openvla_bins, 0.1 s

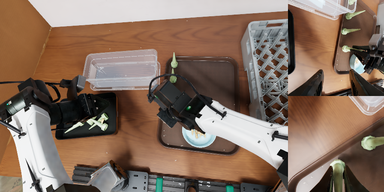R 81 49 698, -20 5 98, 65 -74 17, 13. L -130 30 599, 67 -11 74, 67 -34 -66, 32. Camera 754, -19 -38 -91

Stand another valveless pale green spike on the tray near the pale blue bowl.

128 128 128 128 128 128 20 121 135 128 143 115 146 90
